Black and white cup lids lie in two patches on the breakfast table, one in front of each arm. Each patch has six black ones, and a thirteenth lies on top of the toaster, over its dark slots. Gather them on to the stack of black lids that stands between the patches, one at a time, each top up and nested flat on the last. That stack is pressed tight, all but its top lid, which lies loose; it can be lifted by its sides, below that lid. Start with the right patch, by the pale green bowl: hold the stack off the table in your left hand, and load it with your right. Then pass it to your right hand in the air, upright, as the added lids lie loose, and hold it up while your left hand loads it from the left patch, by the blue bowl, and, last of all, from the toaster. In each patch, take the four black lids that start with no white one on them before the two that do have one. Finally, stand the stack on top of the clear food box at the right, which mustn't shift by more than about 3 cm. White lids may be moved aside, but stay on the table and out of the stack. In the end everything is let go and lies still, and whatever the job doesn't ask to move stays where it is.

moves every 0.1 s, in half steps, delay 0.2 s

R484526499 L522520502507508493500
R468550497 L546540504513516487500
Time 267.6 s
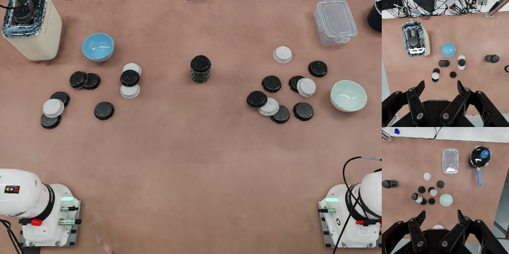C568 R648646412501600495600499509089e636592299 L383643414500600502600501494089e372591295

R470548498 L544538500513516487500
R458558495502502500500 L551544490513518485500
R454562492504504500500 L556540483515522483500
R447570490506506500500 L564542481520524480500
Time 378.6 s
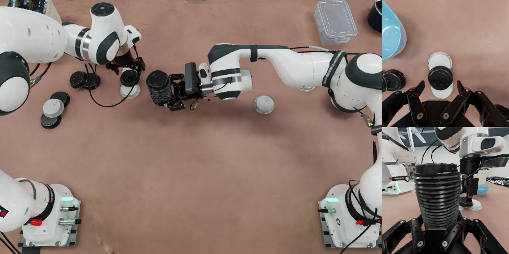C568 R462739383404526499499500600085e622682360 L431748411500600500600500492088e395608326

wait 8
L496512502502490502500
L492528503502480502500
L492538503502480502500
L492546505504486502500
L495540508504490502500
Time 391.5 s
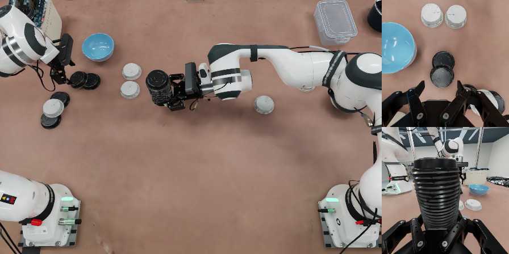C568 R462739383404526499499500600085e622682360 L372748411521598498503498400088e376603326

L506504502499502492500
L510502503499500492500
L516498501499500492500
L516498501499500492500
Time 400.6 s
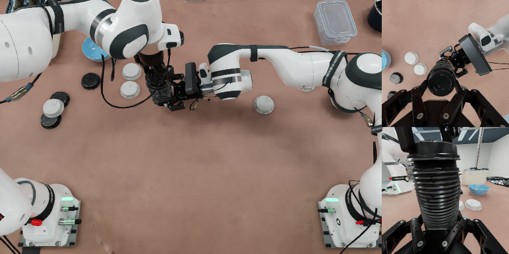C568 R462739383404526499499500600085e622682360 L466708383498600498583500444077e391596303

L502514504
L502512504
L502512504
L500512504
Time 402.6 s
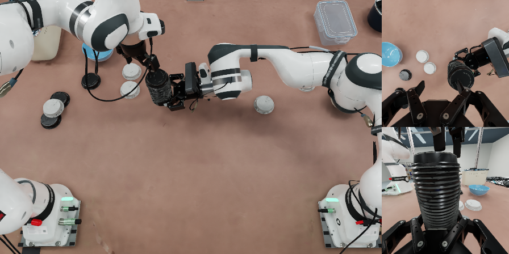C568 R462739383403526499499501600085e622682360 L452706391499600501587501450088e386594301

L411492511498496498500
L408500514500494498500
L423504510
L427516510500496496500
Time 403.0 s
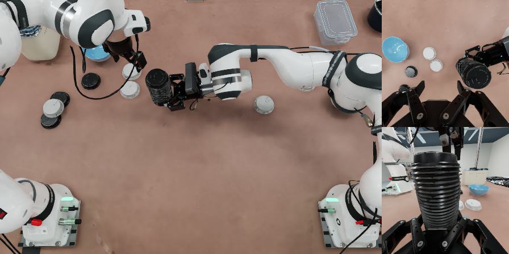C568 R462739383403526499499501600085e622682360 L440707394498600499589501454088e383593300

L429524510500496496500
L437524507
L439532509500496498500
L441542511500496498500
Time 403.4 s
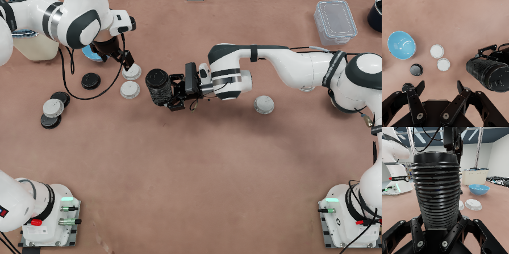C568 R462740383403526499499501600085e622682360 L428712397499600499591501458088e381593301

L443550515500494498500
L440558519500494498500
L438564523500494498500
L438566525500494498500
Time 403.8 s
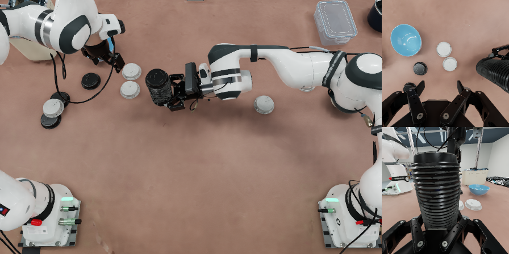C568 R462740383403526499499501600085e622682360 L419718399499600500592501462088e380593303

L456546518
L458546519498496496500
L458548519498496496500
L450556522498494496500
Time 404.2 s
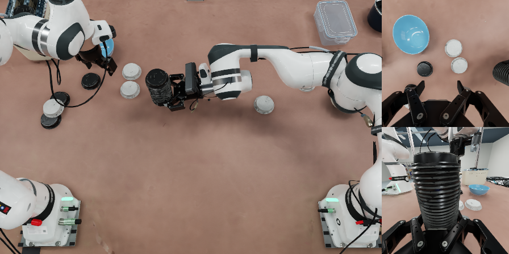C568 R462740383403526499499500600085e622682360 L409728402498600500594502466088e380595308

L462544517499496494500
L460548517499494494500
L460552519499494494500
L456554520500492494500
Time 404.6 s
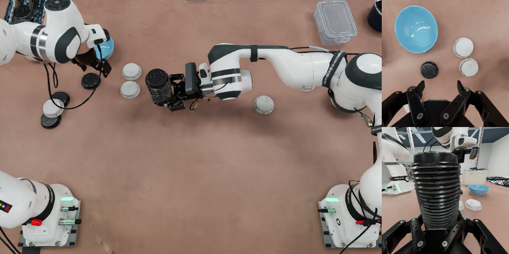C568 R462740383403526499499500600085e622682360 L402735404497600500595503468088e381597312

L464546517499494494500
L468540517499496494500
L475534516499496494500
L478528518
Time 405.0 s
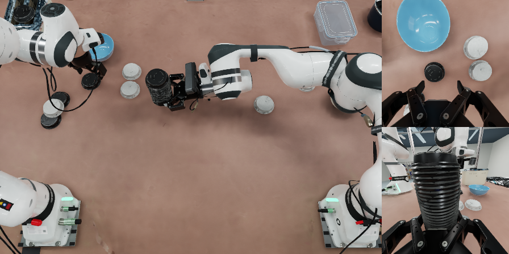C568 R462739383403526499499500600085e622682360 L395743406497600500596503472088e381600318

L482524519
L486518519
L490514519500498496500
L494512520
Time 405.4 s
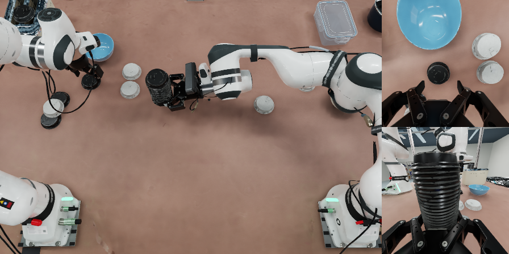C568 R462739383404526499499500600085e622682360 L389749407498600500596502474088e381602322

L494510520
L494512520
L494512522499498494500
L496508520499498494500
